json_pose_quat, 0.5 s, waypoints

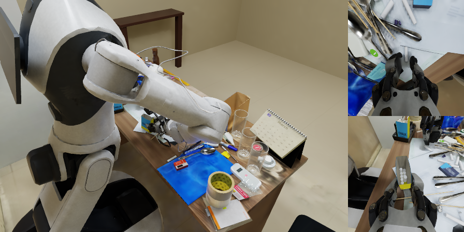R 242 37 56, -16 91 -38, 99 17 0, 28. L 321 242 40, 25 -23 -94, -70 -72 -1, 19. Camera -190 -734 784, 48 63 -61, 80 -60 0
{"right": {"position": [0.242, 0.037, 0.056], "rotation": [0.427, -0.534, -0.635, -0.359], "gripper": 0.028}, "left": {"position": [0.321, 0.242, 0.040], "rotation": [0.060, 0.912, -0.372, 0.161], "gripper": 0.019}}

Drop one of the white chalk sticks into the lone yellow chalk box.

{"right": {"position": [0.242, 0.038, 0.057], "rotation": [0.427, -0.535, -0.635, -0.359], "gripper": 0.024}, "left": {"position": [0.326, 0.236, 0.016], "rotation": [0.061, 0.912, -0.373, 0.160], "gripper": 0.017}}
